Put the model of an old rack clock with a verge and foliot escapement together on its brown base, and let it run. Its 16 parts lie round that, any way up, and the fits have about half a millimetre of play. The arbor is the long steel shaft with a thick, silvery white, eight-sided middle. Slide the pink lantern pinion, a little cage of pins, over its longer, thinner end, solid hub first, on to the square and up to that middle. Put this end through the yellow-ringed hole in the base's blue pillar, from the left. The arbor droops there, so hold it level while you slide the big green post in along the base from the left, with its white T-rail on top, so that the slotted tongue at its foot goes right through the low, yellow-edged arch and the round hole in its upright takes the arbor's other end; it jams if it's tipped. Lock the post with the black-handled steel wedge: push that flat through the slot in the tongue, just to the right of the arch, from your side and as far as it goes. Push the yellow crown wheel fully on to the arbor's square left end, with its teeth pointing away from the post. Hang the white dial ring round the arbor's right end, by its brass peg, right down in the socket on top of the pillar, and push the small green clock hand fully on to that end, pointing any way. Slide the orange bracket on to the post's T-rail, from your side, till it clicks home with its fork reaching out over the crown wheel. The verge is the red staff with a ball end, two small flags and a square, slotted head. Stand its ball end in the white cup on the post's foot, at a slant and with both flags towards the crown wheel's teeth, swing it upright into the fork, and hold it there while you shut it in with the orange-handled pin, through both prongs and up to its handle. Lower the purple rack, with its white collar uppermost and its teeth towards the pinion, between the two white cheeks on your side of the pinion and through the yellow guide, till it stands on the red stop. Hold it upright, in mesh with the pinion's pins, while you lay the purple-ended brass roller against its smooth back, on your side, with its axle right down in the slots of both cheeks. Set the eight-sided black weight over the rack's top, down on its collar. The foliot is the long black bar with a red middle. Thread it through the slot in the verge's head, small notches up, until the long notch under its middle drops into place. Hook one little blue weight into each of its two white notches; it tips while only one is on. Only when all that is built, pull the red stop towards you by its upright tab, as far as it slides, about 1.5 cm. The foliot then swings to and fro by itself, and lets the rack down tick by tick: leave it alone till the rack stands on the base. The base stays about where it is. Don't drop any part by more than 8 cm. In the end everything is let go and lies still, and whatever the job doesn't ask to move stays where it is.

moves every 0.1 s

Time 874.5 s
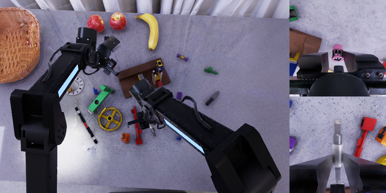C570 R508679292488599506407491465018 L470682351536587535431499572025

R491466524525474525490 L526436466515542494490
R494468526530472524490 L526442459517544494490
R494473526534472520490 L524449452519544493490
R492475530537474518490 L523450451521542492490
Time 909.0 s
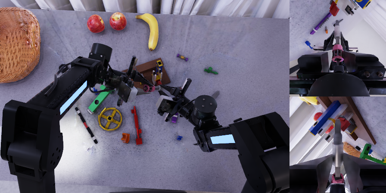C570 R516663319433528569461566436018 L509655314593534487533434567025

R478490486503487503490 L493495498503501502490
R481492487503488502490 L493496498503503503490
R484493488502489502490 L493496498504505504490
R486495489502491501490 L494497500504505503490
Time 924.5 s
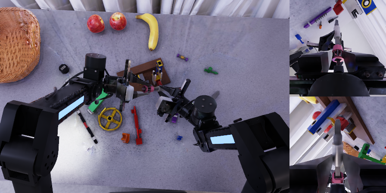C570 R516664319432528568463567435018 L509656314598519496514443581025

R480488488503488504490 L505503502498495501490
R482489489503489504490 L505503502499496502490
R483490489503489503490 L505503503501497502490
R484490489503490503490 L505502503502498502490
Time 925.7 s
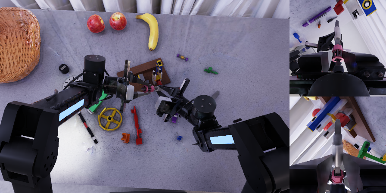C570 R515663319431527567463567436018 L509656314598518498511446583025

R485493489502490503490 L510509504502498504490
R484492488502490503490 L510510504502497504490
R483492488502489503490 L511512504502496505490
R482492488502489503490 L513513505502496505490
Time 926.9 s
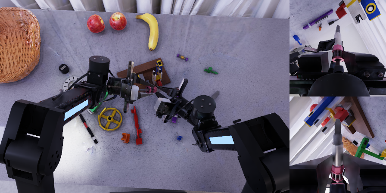C570 R513662317428526565465567435018 L511658315598520499512447584025

R492497494501494501490 L503502502
R492496494501494501490 L503502502
R492497493501494501490 L503502502
R492497493501494501490 L503502502
R492497493501494501490 L503502502
R492497494501495501490 L503503502
R492497493501495501490 L503502502
R492497494501495501490 L503502502502499502514
R492497494501495501490 L503503502502499502510
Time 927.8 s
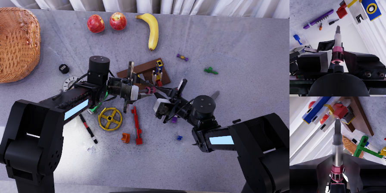C570 R511661316425524562467567434018 L511659314598520499512448585031

R495498496501496501490 L503502503502499501506
R503502501 L502501503
R502502501 L502501503
R502502501 L501502502
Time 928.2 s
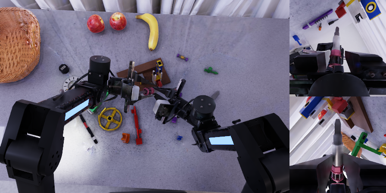C570 R510660316424523561468568434018 L512658314598520499512447584035

R501502501 L491507502500500501500
R501502500 L481512502499501501500
R502502501 L468509505497498503500
R504502503 L459505509496494505500
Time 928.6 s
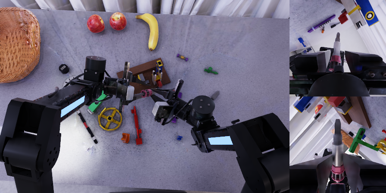C570 R508659314420522557470568433018 L505662316597524500513449585035

R509502512487512503490 L452482507492485506500
R511502519475519507490 L450463503487478508500
R506493521468523514490 L447452498487471507500
R502488520467524518490 L443455491486468505500
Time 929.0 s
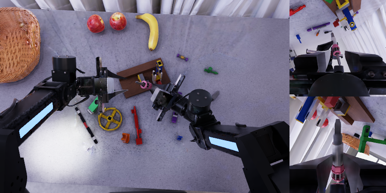C570 R508657319427529562452543424018 L485650316590536525491460591035

R501488520468525520490 L441462482486465503500
R501489520469526521490 L440465477486463501500
R502493519470528522490 L442474470487461497500
R502495519471529522490 L443481465488460495500
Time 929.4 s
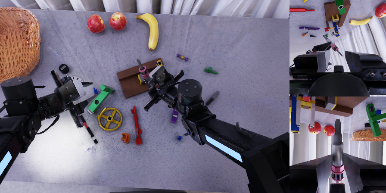C570 R504652324436536568426498432018 L463639305568544558449472581035

R502498518473530523490 L446489462491460492500
R502500517475530523490 L448494462493459491500
R502502517476531524490 L452502462496460489500
R502506516477532524490 L454506463498460487500
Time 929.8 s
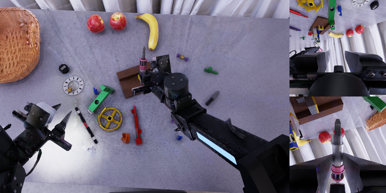C570 R501651327445540573417462459018 L446638292539545580416482551035

R502509515478533524490 L460511466501464487500
R502509514480533525490 L464512470503468488500
R502508513482534526490 L475512477504477491500
R502509513484535526490 L483511482504484493500
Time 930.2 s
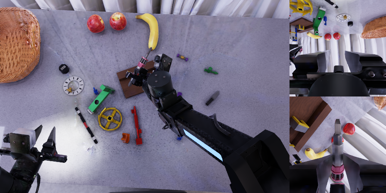C570 R497654331460546579432427508018 L432644278506540591401494509035

R500510513487535526490 L492506490502493496500
R499510513490534527490 L497500496501498498500
R497520510492531525490 L501496500
R495529507494529523490 L502495500
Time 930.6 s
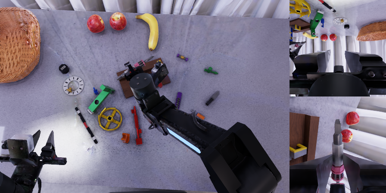C570 R490660333472547584468413538018 L430646276503541591400496505035

R504535505495521513490 L502495500
R514533504496515506490 L501495500
R517518507499510500490 L501496501
R516507507501508498490 L501497501
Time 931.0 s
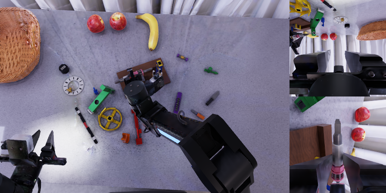C570 R489670332475550583482413546018 L430646276503540592400497505035

R513500506502507497490 L501498500
R513499505502506496490
R513501505501506496490
R512501505501506496490
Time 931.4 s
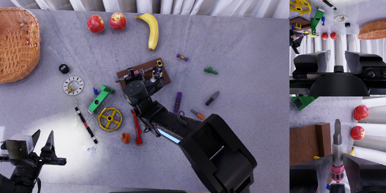C570 R490670332477549584483413546018 L431645276504539592400496505035

R510501504501504496490
R507502502500503497490
R504502500
R502502500
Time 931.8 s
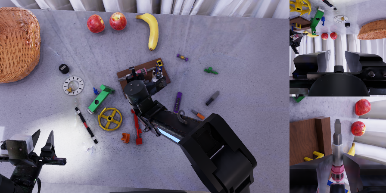C570 R492670333481549585482413546018 L431645276504539592400496505035

hold
hold
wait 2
R502500500500499501490
R504500501
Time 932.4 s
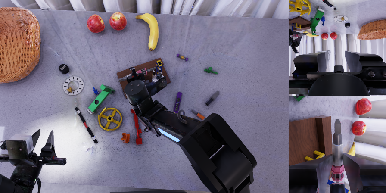C570 R492671333482549585482413546018 L431645276504539592400496505035

R505499502
R504497503
R503497502
R505497502
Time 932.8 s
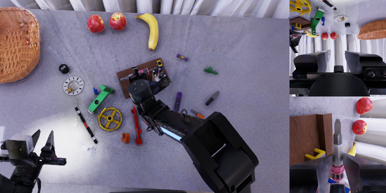C570 R494671334481549585482413546018 L431645276504539592400496505035

R507497503
R509497504
R510498504
R509500502
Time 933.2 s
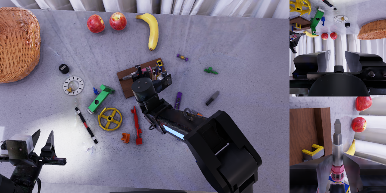C570 R497671336481549585482413546018 L431645276504539592400496505035

R505499501
R505499501
R506499501
R505499501
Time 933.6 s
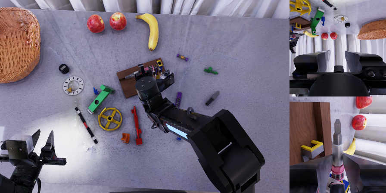C570 R499671336481549585482413546018 L431645276504539592400496505035

R506499501
R506500501
R505499501
R505500501
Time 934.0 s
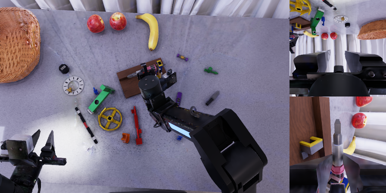C570 R502671337481548585482413546018 L431645276504539592400496505035

R505500501
R504500501
R503500500
R503500500
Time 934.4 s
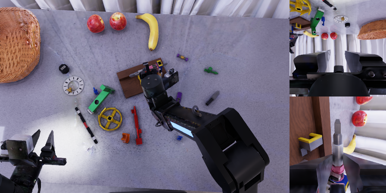C570 R503671338482548586482413546018 L431645276504539592400496505035

R503500500
R503500500
R504500501
R503500501
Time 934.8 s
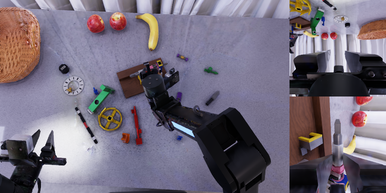C570 R503670338481549585482413546018 L431645276504539592400496505035

R503500501
R503500501
R503500501
R503500501
R500500500
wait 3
L503497504499498489500
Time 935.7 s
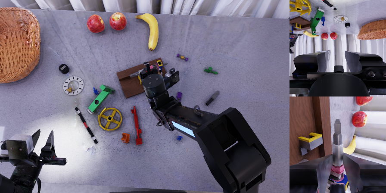C570 R503670338480549585482413546018 L431645276504539592400496505035

L506494508498495477500
L508492512496492468500
L509493514493491464500
L509496516490490462500
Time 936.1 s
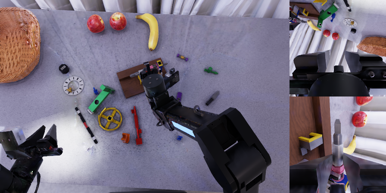C570 R503670338480549585482413546018 L434644281511543590407537494035

L510498518489489461500
L510500519487488461500
L510500520487488462500
L510503520486487463500
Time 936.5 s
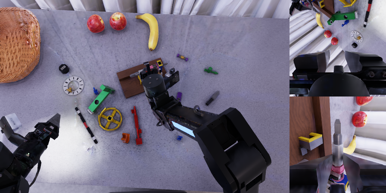C570 R503670338480549585482413546018 L439645287521550584437573473035

L511505520484487463500
L511507521483486464505
L512509522482485465505
L512512522481485466506
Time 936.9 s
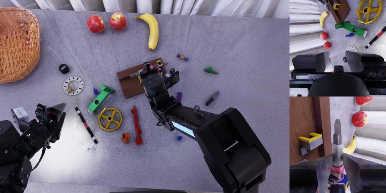C570 R503670338480549585482413546018 L443648294530555578475584451038

L512514522480484466500
L513517521479484467500
L514519521478483468500
L515522520477483469500
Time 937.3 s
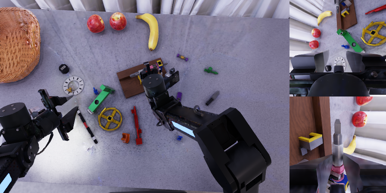C570 R503670338480549585482413546018 L449654303540560569525566429041

L516525520476482469500
L517529519475482471500
L518531518474482472500
L517532515476483476500
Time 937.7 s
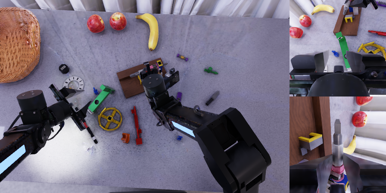C570 R503670338480549585482413546018 L455664311549563561558528424041

L516533513477484479500
L514532509481489485500
L513531505485493491500
L508520501491496496500
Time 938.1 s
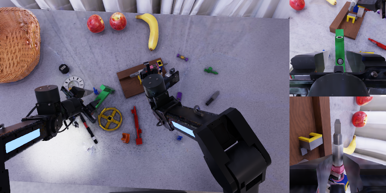C570 R503670338480549585482413546018 L460674315553565554570502429041

L503510499496498499500
L499505499
L499505499
L499506498
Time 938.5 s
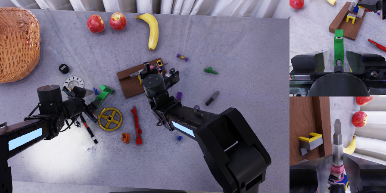C570 R503670338480549585482413546018 L461674315553565554571501429041

L498507497
L499505497
L500503498
L500503498
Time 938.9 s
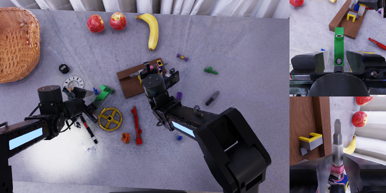C570 R503670338480549585482413546018 L460675315553566554571501430041

L500502499
hold
hold
hold
L502502503
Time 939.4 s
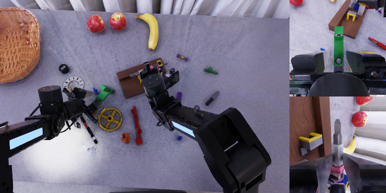C570 R503670338480549585482413546018 L461676315552567553571500430041

L504504506500498500500
L507506508
L508506509
L507506509
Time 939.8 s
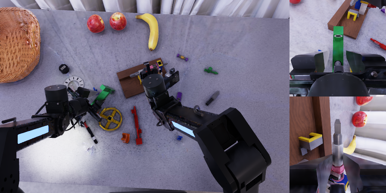C570 R503670338480549585482413546018 L463679317552567553572500431041

L506505508501501499500
L504503505
L504502502
L504500501500501500493
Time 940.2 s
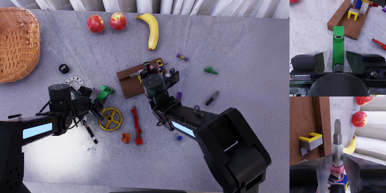C570 R503670338480549585482413546018 L464681318552567553572500430040

L502499501500501500493
hold
hold
hold
hold
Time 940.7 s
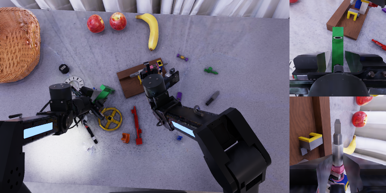C570 R503670338480549585482413546018 L465681318552567552571499430036

L500499501501500499476
L500500500501500499476
L501499500501500500487
L501499500500501500487
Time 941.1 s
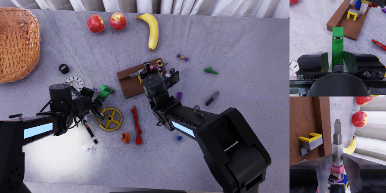C570 R503670338480549585482413546018 L465681318552567553571499430026

L500500500500500500487
hold
hold
hold
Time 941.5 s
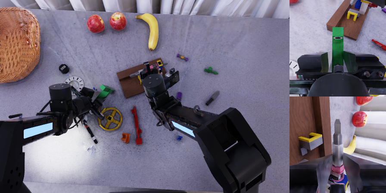C570 R503670338480549585482413546018 L465681318552567553571499430026

hold
L501489497499502500490
L502479493499504501490
L505472494508514507490
L507471498517524512490
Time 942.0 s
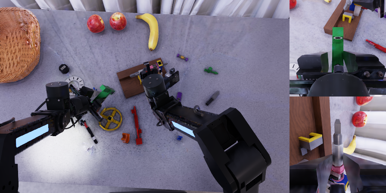C570 R503670338480549585482413546018 L466675316554568550564505423026

L507478498523530516490
L507483496526532517490
L506488496527532518490
L507489496527532517490
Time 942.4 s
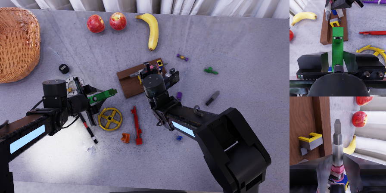C570 R503670338480549585482413546018 L468671313558566547527538412026

L507490496528531517490
L507490497529531517490
L507490499530531516490
L507491500530531516490
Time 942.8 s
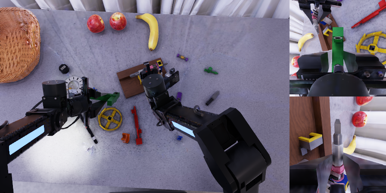C570 R503670338480549585482413546018 L470670311563564545486566426026

L507491502530530515490
L507493503530530515490
L508495504531530515490
L509495506531530514490
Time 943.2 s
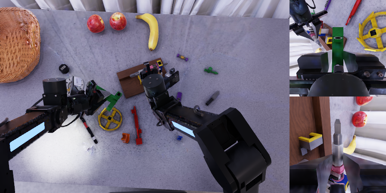C570 R503670338480549585482413546018 L472669311567561543452579462026

L509495508532530514490
L509495509533530513490
L510497510533529513490
L512497512533529512490
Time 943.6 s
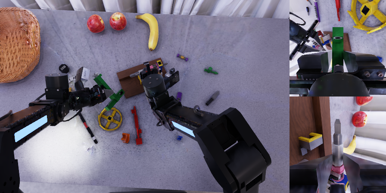C570 R503670338480549585482413546018 L473670315571558541433574511026

L513498514533529512490
L513498514534529511490
L513500514534528511490
L513501515534528510490
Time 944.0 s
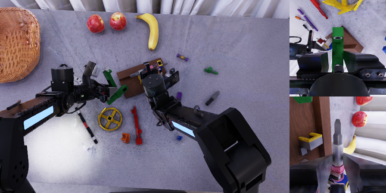C570 R503670338480549585482413546018 L476672320574555538434554552026

L514501515535527510490
L515502515535527509490
L515502515532524508490
L515502515530522506490
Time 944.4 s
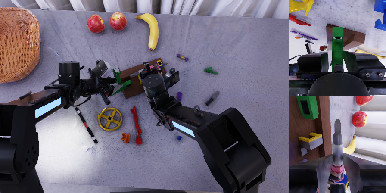C570 R503670338480549585482413546018 L480676327578551535452514587026

L515504512521516504490
L516507509514511503490
L511503504507506501490
L506499503504504500490
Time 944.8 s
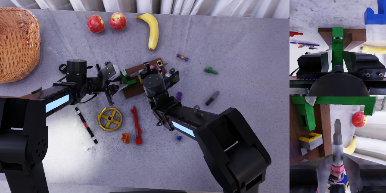C570 R503670338480549585482413546018 L484679330580550533462500593026

L502496503503502499490
L502496502
L502497500
L502497500
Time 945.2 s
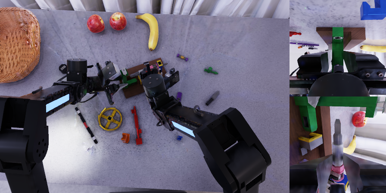C570 R503670338480549585482413546018 L484678330580550533463499593026

L502498500
L502498500
L501498500
hold
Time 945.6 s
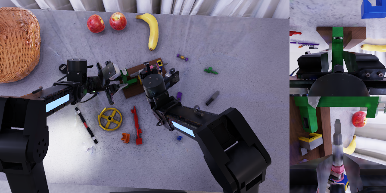C570 R503670338480549585482413546018 L484678330581549533463499593026

hold
hold
L502501502
L503503503
L504505503
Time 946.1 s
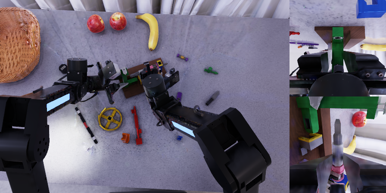C570 R503670338480549585482413546018 L485678331581548533464498593026

L505506502500499499490
L506504502
L506503502
L506502502
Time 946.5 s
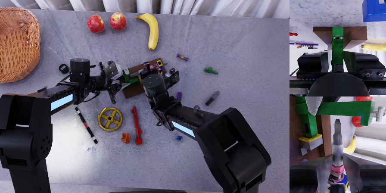C570 R503670338480549585482413546018 L487679332582547533464497593026

L506502502
L507501504
L507500504
L506500504
